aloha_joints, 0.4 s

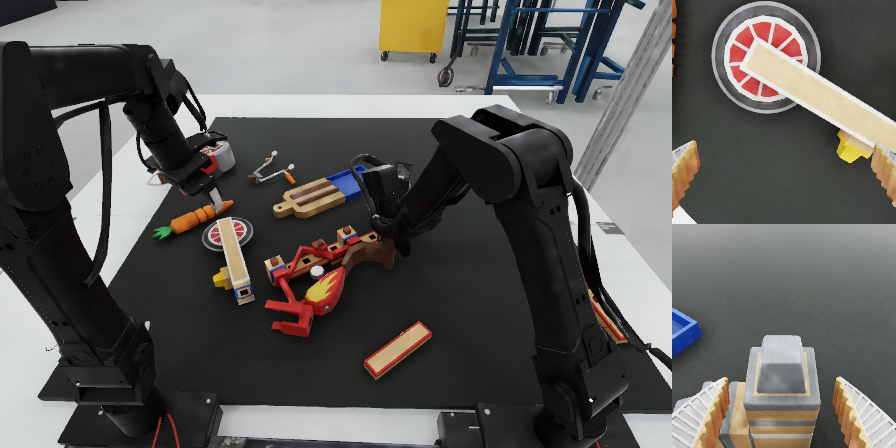R joints 33 129 64 35 46 23, 493 -125 55, 88 -30 -36, -32 -95 0, 51. L joints 2 93 79 -65 7 35, 331 277 173, 18 -11 -98, -56 -83 0, 89. Camera -195 -3 566, 75 4 -66, 4 -100 -1
[0.030, 1.620, 1.383, -1.142, 0.127, 0.617, 0.98, 0.576, 2.259, 1.113, 0.616, 0.802, 0.399, 0.57]

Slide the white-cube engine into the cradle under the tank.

[0.030, 1.620, 1.383, -1.142, 0.127, 0.617, 0.98, 0.567, 2.272, 1.120, 0.635, 0.788, 0.389, 0.57]
